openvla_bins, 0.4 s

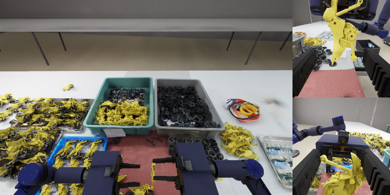R 33 211 410, -100 0 -1, -1 -69 72, 40. L -33 251 450, 100 0 1, 0 63 -78, 47. Base. Camera 653, 0 -78 -63

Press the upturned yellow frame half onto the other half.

123 126 129 129 130 129 100 134 124 125 130 130 125 142 128 128 128
